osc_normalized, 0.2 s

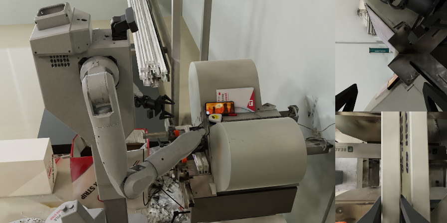R 448 1 51, 5 47 -88, 100 0 5, 21. L 347 149 228, 81 -59 0, 0 -1 -100, 80. Camera 68 -1468 1340, 13 82 -56, 99 -15 0

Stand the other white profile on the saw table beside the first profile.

[0.002, 0.005, 0.008, 0.000, -0.007, -0.007, 0.20, 0.000, 0.000, 0.000, 0.000, 0.000, 0.000, -0.77]
